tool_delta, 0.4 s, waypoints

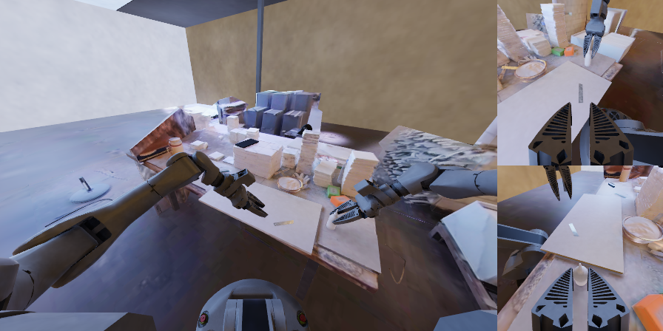R 386 545 470, -63 76 13, 21 0 98, 36. L 62 494 468, 69 72 10, 15 0 -99, 43. Base. Camera 610, 0 51 86, 100 0 0

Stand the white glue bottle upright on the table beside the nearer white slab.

R497498503500499501539 L500500500501500500501 B499500499
